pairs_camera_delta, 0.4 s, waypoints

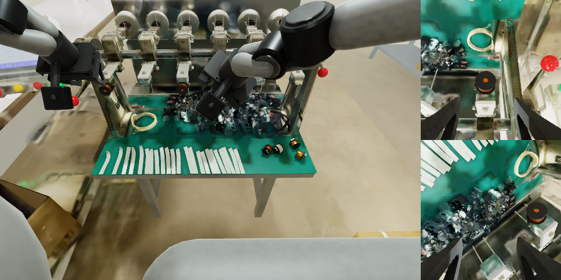R 10 -109 494, -36 22 91, -79 -59 -17, 53. L -284 -140 491, 0 24 97, -100 2 -1, 54. Base. Camera 534, -1 -70 -71

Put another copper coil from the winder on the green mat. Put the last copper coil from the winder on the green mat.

R: position x=-46 y=-28 z=+1 rotation rx=+6.8 ry=-3.7 rz=-13.1 grip=+1 | L: position x=+0 y=+0 z=+0 rotation rx=+0.1 ry=+0.0 rz=+0.0 grip=+1 | base forward=+0 left=+0 turn_left=+0.0
